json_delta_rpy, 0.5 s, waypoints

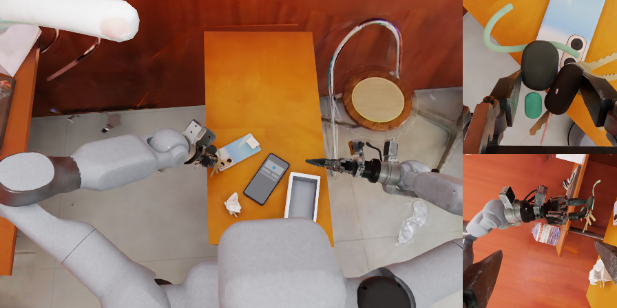R 392 -171 186, 17 98 7, 34 0 -94, 87. L 464 120 80, 30 -29 -91, -70 -72 0, 51. Camera -11 52 1273, 37 0 -93, -3 -100 -1

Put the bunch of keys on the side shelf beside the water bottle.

{"right": {"position": {"x": -0.2, "y": 0.1, "z": -0.3}, "rotation": {"roll": 0.0, "pitch": 0.1, "yaw": 0.0}, "grip": 1.00}, "left": {"position": {"x": -45.4, "y": 142.1, "z": 2.1}, "rotation": {"roll": 0.1, "pitch": -0.3, "yaw": 16.5}, "grip": 0.12}}
